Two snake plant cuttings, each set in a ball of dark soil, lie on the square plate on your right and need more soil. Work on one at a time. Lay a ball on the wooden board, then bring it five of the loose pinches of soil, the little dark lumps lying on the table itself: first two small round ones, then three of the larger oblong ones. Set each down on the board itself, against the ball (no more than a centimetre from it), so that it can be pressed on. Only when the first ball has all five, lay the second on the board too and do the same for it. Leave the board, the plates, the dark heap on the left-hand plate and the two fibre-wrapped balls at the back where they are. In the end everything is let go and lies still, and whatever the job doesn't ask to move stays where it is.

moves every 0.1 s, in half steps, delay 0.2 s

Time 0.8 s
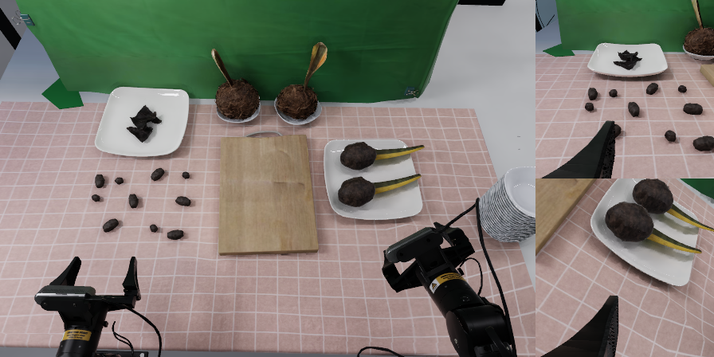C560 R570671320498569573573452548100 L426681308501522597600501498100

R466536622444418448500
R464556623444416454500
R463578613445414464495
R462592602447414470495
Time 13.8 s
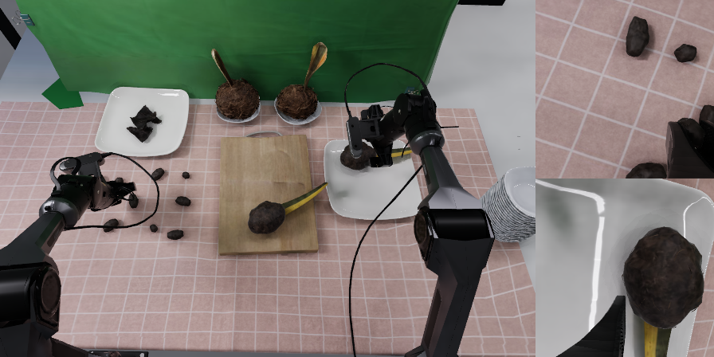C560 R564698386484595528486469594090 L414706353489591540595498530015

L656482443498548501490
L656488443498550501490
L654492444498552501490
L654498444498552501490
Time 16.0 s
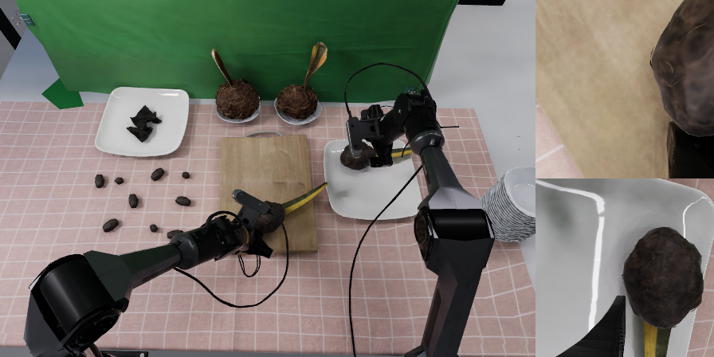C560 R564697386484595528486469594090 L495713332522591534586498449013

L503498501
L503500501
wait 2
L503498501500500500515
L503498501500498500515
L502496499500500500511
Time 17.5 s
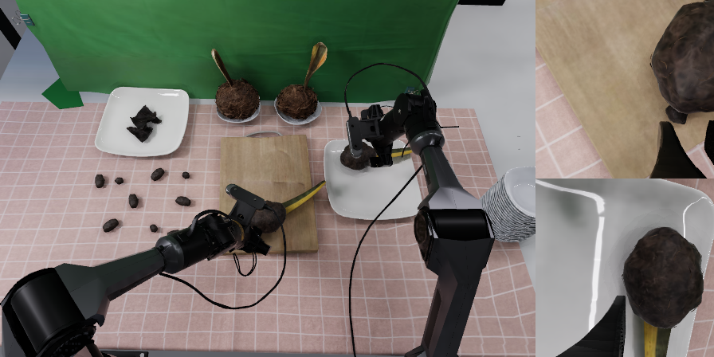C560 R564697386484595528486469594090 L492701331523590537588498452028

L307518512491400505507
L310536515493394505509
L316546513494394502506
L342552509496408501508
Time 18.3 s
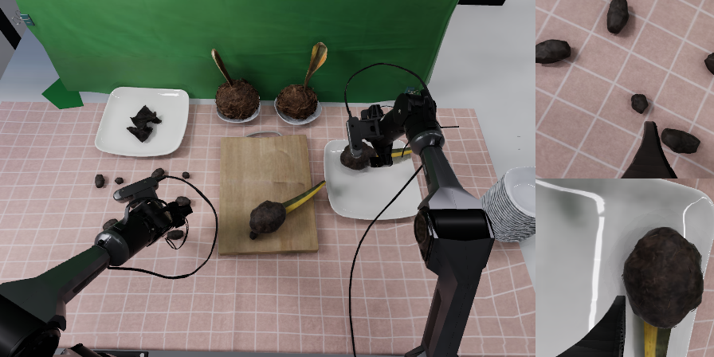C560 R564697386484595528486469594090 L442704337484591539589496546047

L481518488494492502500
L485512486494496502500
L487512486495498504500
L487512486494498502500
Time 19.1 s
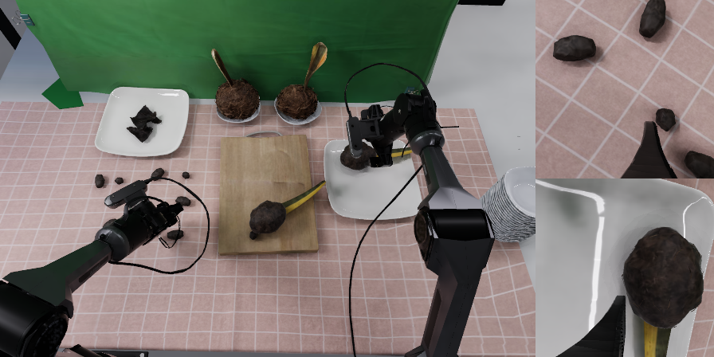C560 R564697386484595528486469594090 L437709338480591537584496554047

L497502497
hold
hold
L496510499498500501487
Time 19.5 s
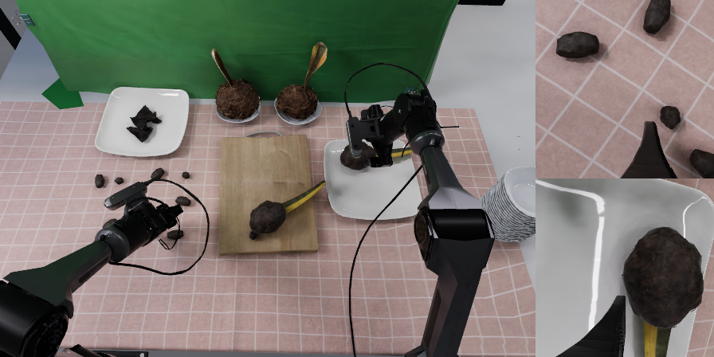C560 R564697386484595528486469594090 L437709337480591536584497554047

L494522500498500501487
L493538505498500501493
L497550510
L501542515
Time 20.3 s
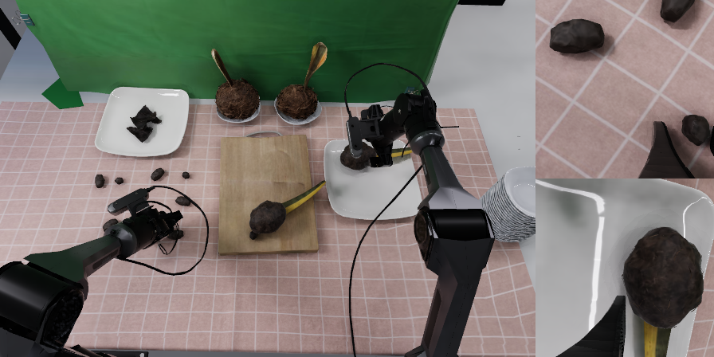C560 R564697386484595528486469594090 L434718337478592534584500555035

L506500504
L506500504
L506500504
L503500503
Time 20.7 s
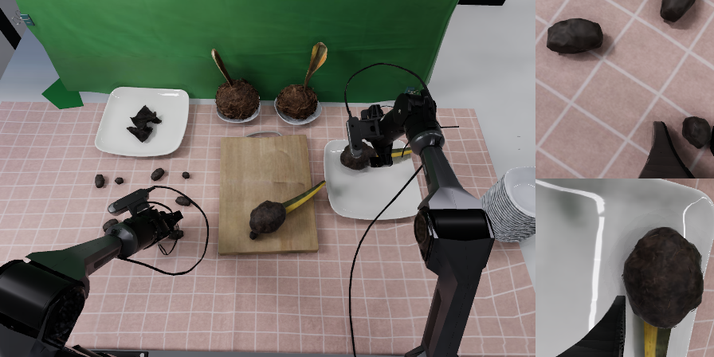C560 R564697386484595528486469594090 L434719337478591534584500555035

hold
hold
hold
hold
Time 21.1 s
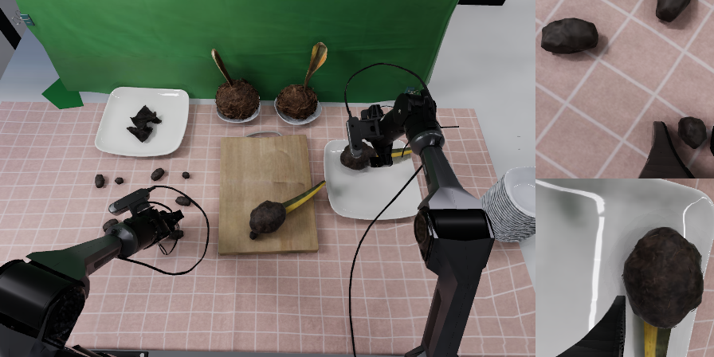C560 R564697386484595528486469594090 L435719338479591535584499555035

L500500500502498499472
L503498501502498499472
L503498501500500500487
L503498501500500500494
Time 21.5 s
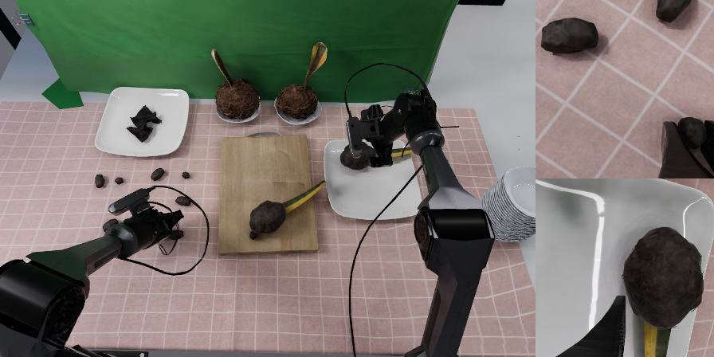C560 R564697386484595528486469594090 L435719338479591535583498555014

L502482499500502500494
L504468501500502500494
L535442492500508500490
L562422485499512498490
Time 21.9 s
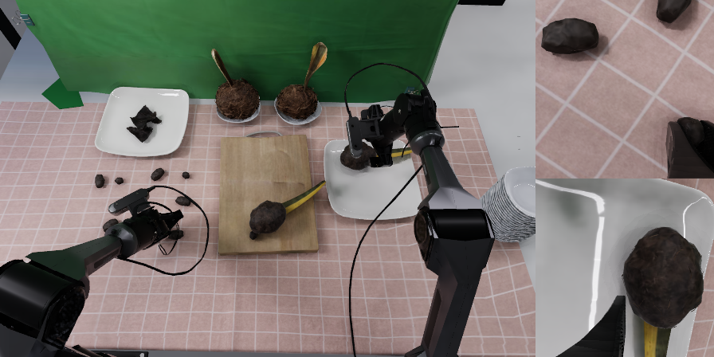C560 R564697386484595528486469594090 L435718338479591535584499554014

L605420474499520498490
L634428464499526498490
L651442460499528498490
L655452458499526498490
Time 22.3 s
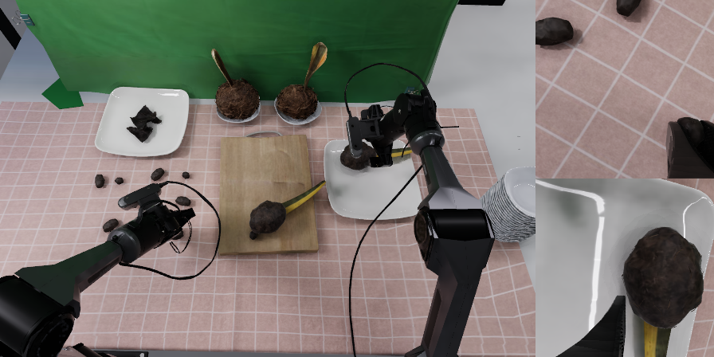C560 R564697386484595528486469594090 L449707335482592536589499545014

L658468460499522496490
L660482461499520498490
L660496465499516498490
L657504470500514500490
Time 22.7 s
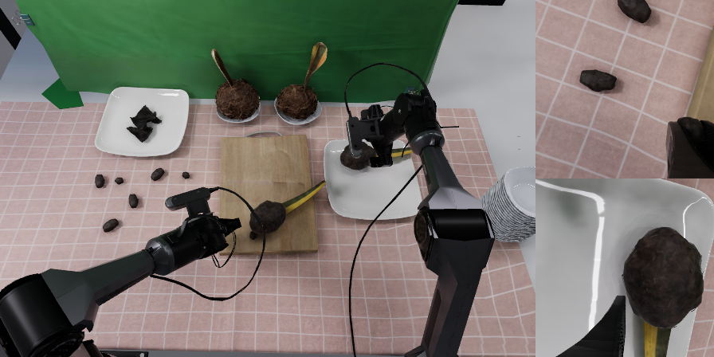C560 R564697386484595528486469594090 L473702330489591539595498532014

L638520482500508500490
L618532493
L574540512498496501490
L540542524498492501490
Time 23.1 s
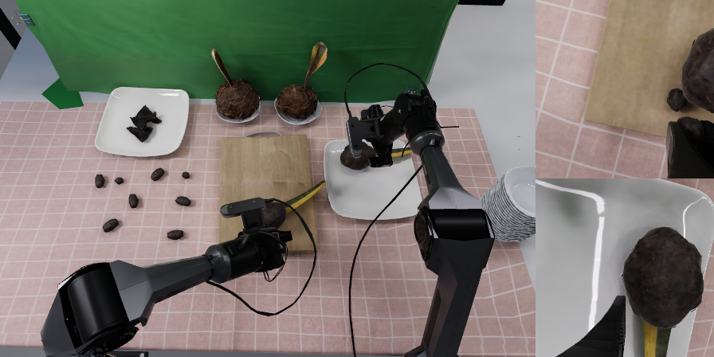C560 R564697386484595528486469594090 L500706327493591541597498523014

L515532524500492500490
L505520521501494497490
L505504515
L508496510
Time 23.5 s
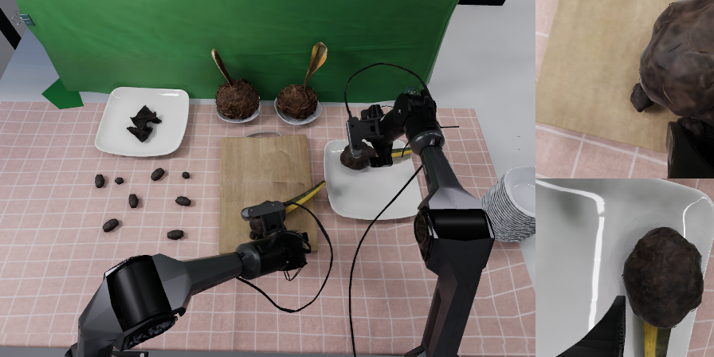C560 R564697386484595528486469594090 L504713329489591539596500527014

L508494506
L506494506
L506494504
L506494504
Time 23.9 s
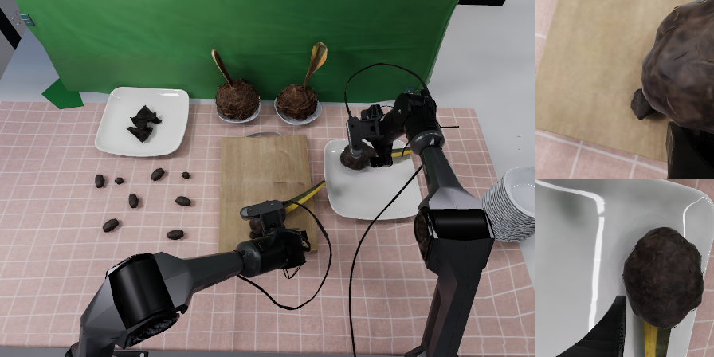C560 R564697386484595528486469594090 L504713330490591539596499527014

L506494504
L505496502
L503496501
hold
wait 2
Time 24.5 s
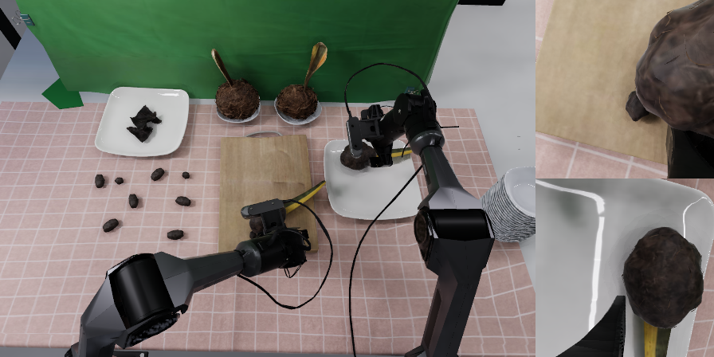C560 R564697386484595528486469594090 L505713331491591540596498527014

L500500500500500500514
L500498500500500500514
L501496497500500500510
L501492497
L503478490
L503464484498502501500
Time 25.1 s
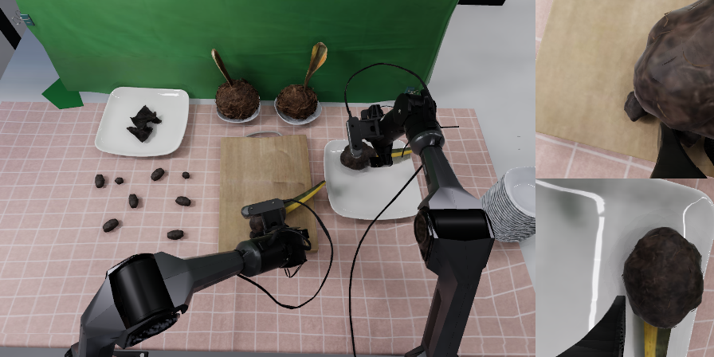C560 R564697386484595528486469594090 L505712331491591540596498527027

L481430475495514504500
L462402465490524508500
L415416475477556514505
L373446487466582523505
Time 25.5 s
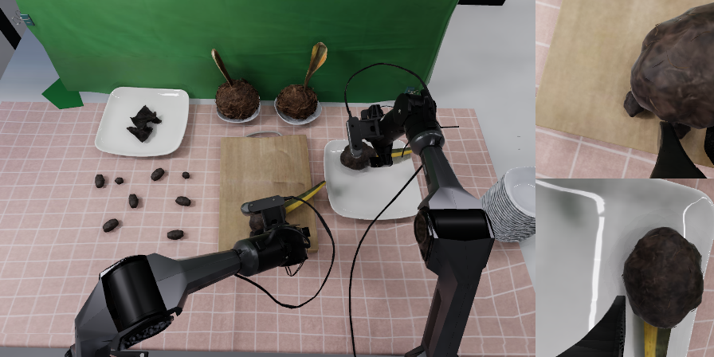C560 R564697386484595528486469594090 L505706330492591540597498524027

L354484500464602523507
L362504504465612516505
L375518506472618505508
L388522507480616497506
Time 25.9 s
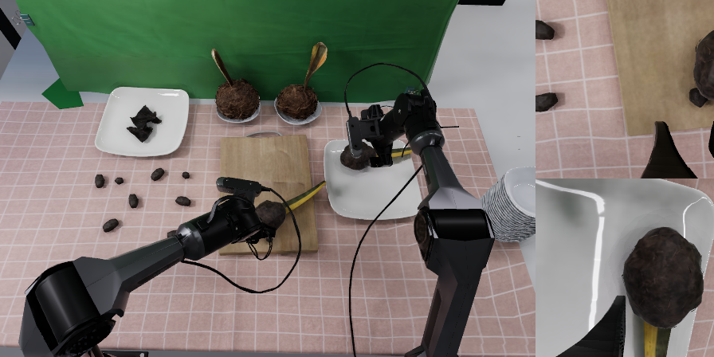C560 R564697386484595528486469594090 L485696329497597526598509480034

L427516502487584494500
L429520504496580489505
L451516500498554488505
L432524505501566485500
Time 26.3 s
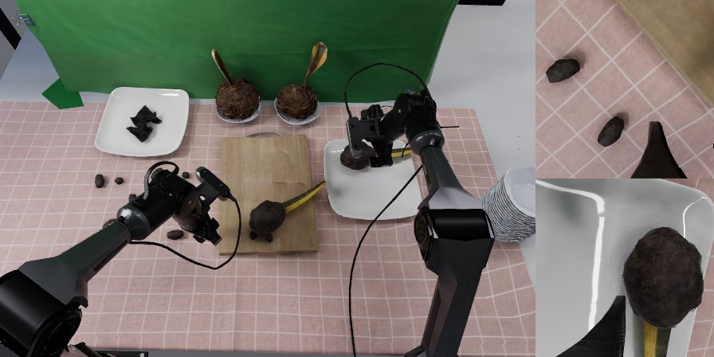C560 R564697386484595528486469594090 L466699332507599511571503430041

L449518501502550487500
L440528504505554485505
L432538507509552484505
L445540507508544487500
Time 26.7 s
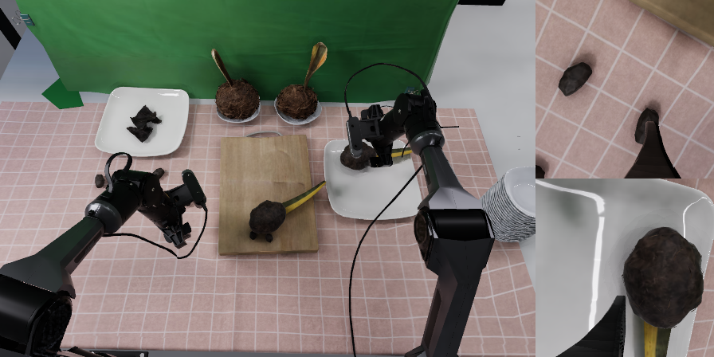C560 R564697386484595528486469594090 L454703333518598506542498409047

L469540502507534489500
L492528496502518493500
L502516493500508494500
L506510492
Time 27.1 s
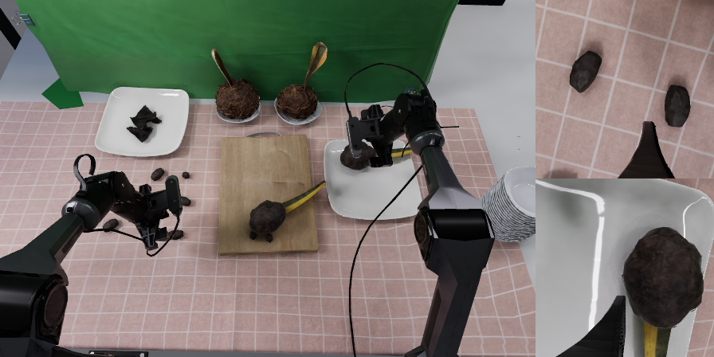C560 R564697386484595528486469594090 L446708335525597506521501402049

L506508492
L506508492
L505508490
L504506492
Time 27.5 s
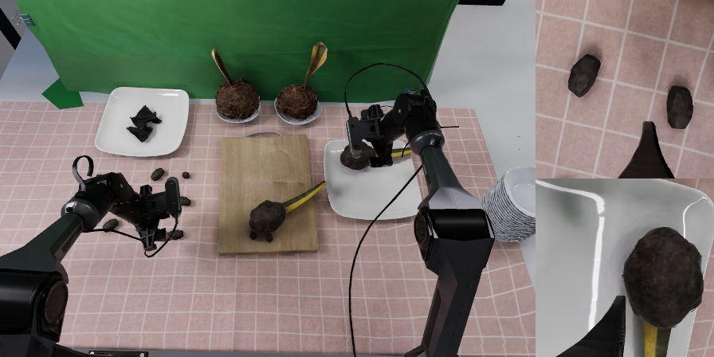C560 R564697386484595528486469594090 L446709335526596507521501402049

L502504495
hold
hold
hold
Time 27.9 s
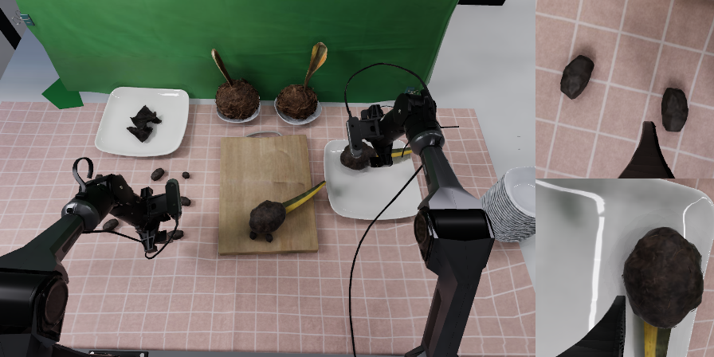C560 R564697386484595528486469594090 L447709334527596505521500402049

hold
L503512501498498501489
L507522502498498501489
L510540505500498500494
L513550506
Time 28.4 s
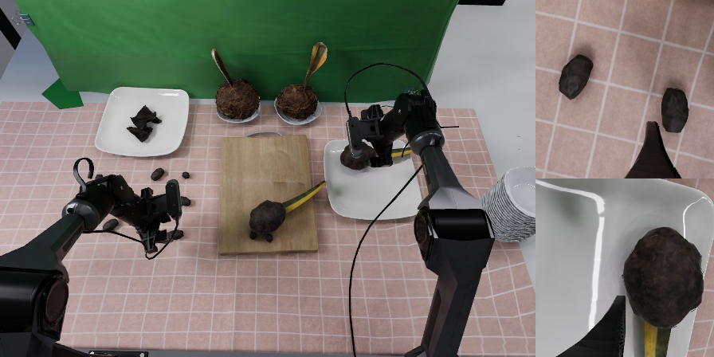C560 R564697386484595528486469594090 L447710334527596505521499402042

L512542504
L510530503
L507514502
L506506500
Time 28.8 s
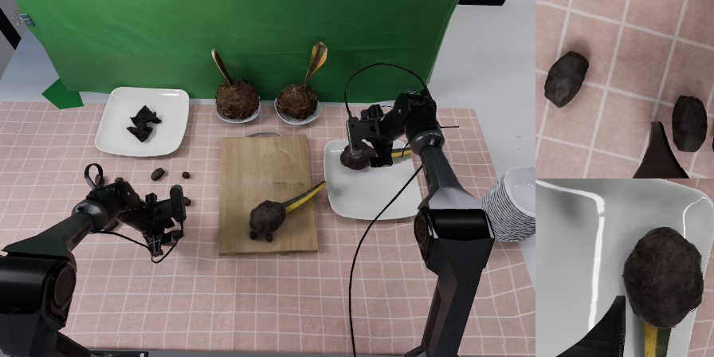C560 R564697386484595528486469594090 L448718335527596505523499403039

L506502500
L506500498
L506500498
L506500498
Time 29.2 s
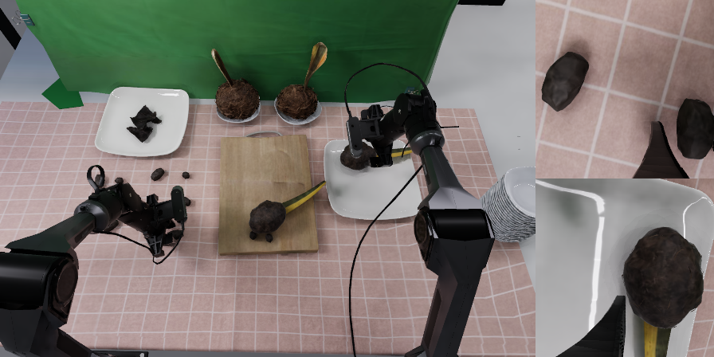C560 R564697386484595528486469594090 L448719335527596506523499403039

L506500498
hold
hold
hold
hold
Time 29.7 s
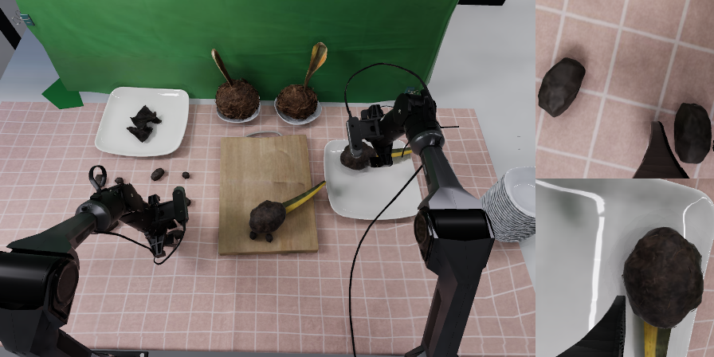C560 R564697386484595528486469594090 L449719335527596505522499403039

L500498500500498500471
L500498500500500500471
L500496500500500500484
L500496500500500500491
L500482500500500500491
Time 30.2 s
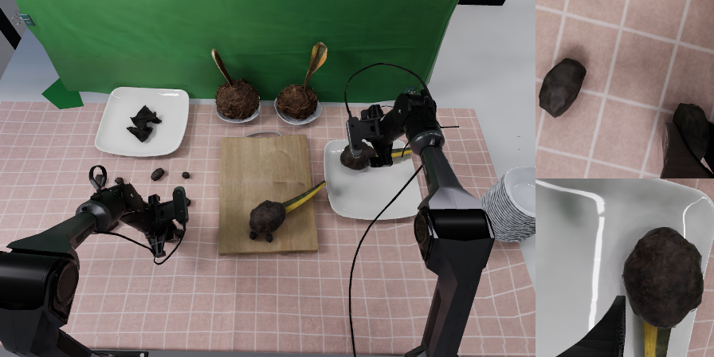C560 R564697386484595528486469594090 L449719335527596506522500403019

L502468499500500500491
L527438512501516502490
L552414526503532501490
L589414543503552503490
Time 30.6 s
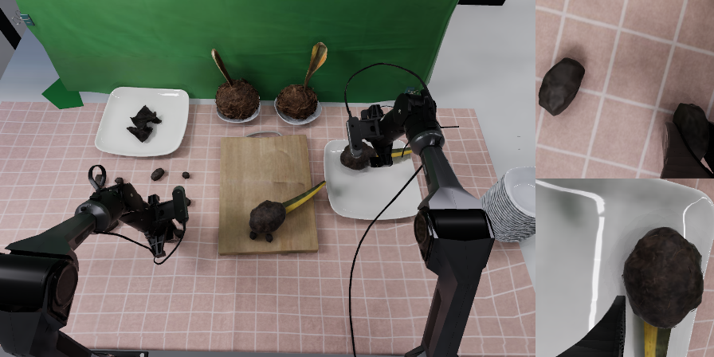C560 R564697386484595528486469594090 L449717335527596505522499402019

L616426553503566503490
L633456553501572504490
L637478552501574502490
L622506540499564503490
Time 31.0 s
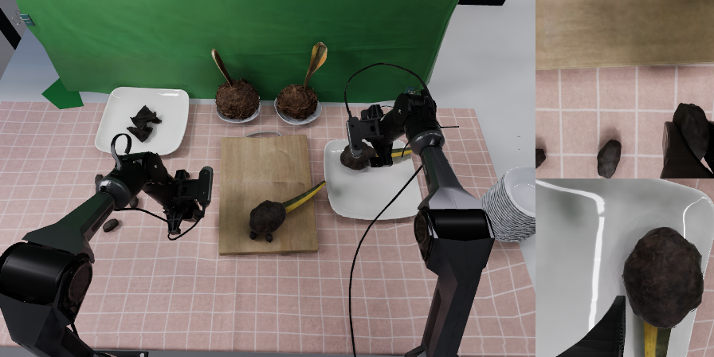C560 R564697386484595528486469594090 L468704345528596499488502401019

L607524528501554502490
L579536506501540504490
L556542491501528502490
L532532489501518502490
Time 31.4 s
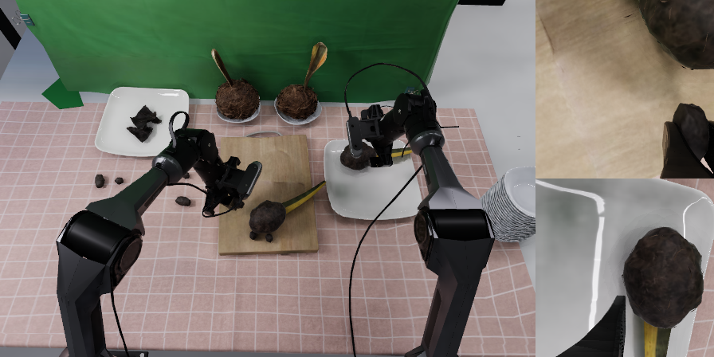C560 R564697386484595528486469594090 L489708350526596489458502409019

L520520495503510501490
L509506501504504501490
L503500503
L499498504
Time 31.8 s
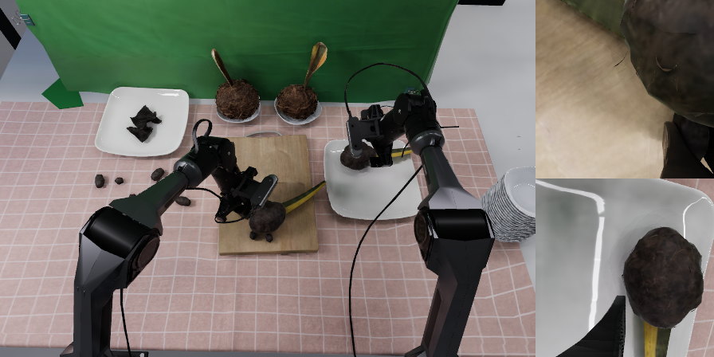C560 R564697386484595528486469594090 L493713347524596486451500413019

L497498503
L497498503
L497498503
L497498503
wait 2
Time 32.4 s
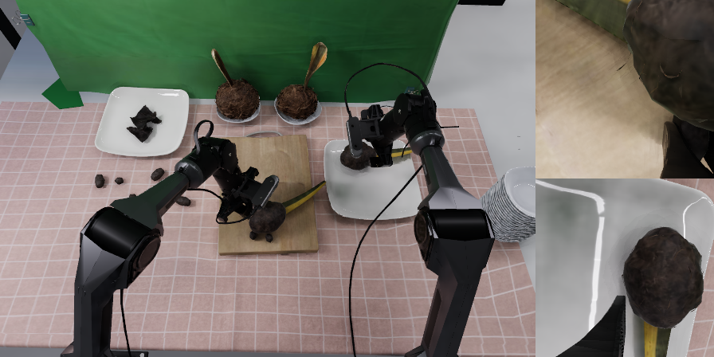C560 R564697386484595528486469594090 L493713347524596487451500413019

hold
hold
L501496502500500500514
L501496502500500500512
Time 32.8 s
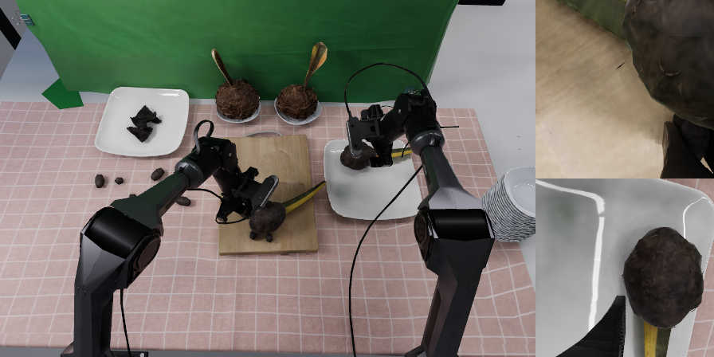C560 R564697386484595528486469594090 L493713348524596487450501413019

L499494503500500500507
L498490505
L493478505
L489466506501498497500
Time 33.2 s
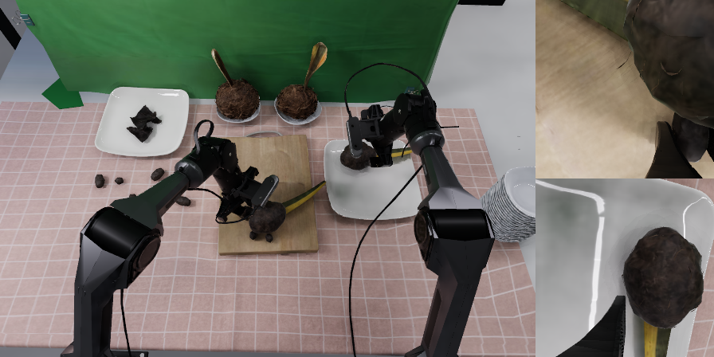C560 R564697386484595528486469594090 L493713348524596487450501413030

L469436513505488496500
L447410523508478493500
L408414539505450496505
L379432547497428499505
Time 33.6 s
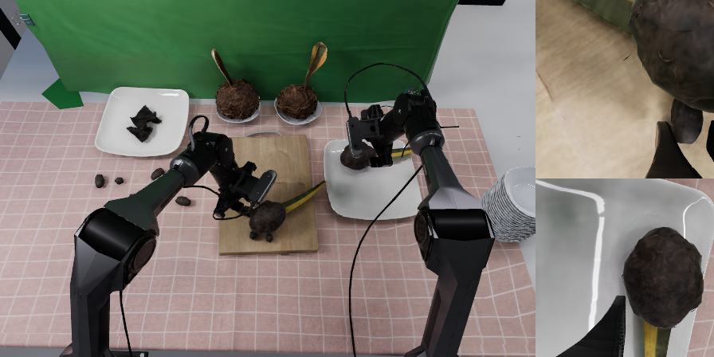C560 R564697386484595528486469594090 L490705351526596492454506412030

L357468550489406500506
L350492548485398501500
L350510550485392499506
L353520553487390498505
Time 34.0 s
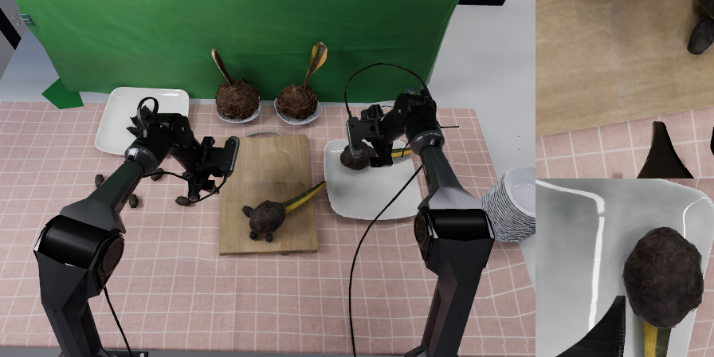C560 R564697386484595528486469594090 L468697360527596503498504400037

L357530557492394496507
L361540557496398495505
L381550548498416494506
L402556541498432494505
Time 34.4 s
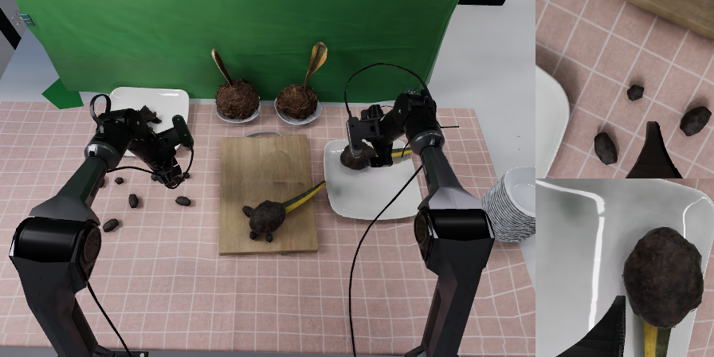C560 R564697386484595528486469594090 L444700369522596515555500416045

L439550526496456495500
L465542516497472497500
L483528506497486499500
L492518501497492499500
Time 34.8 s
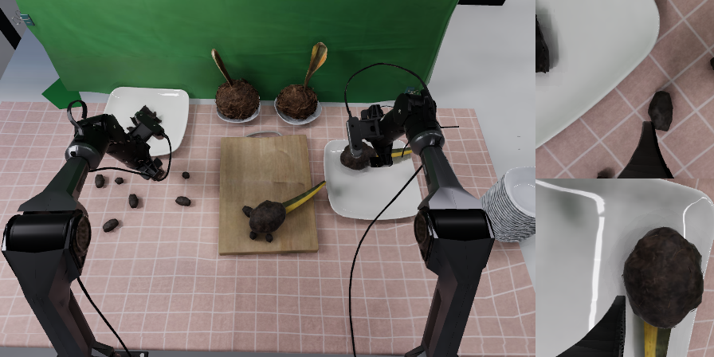C560 R564697386484595528486469594090 L432707375519596520577498436050

L497512499
L497510497
L497510497
L497510497
